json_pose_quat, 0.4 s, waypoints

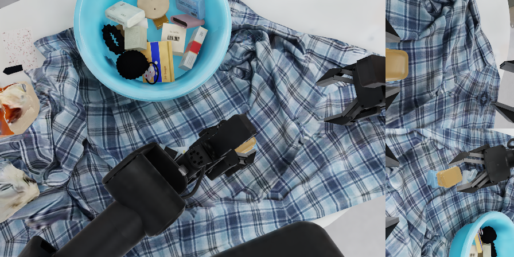R 299 -289 143, 13 69 -71, 98 -18 0, 65. L 289 -113 85, 17 -66 -73, -97 -25 0, 58. Camera 153 36 1093, 19 -7 -98, -33 -94 0
{"right": {"position": [0.299, -0.289, 0.143], "rotation": [0.243, -0.710, -0.592, -0.293], "gripper": 0.065}, "left": {"position": [0.289, -0.113, 0.085], "rotation": [0.224, 0.737, -0.568, 0.291], "gripper": 0.058}}

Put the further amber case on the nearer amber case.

{"left": {"position": [0.290, -0.111, 0.091], "gripper": 0.066}}
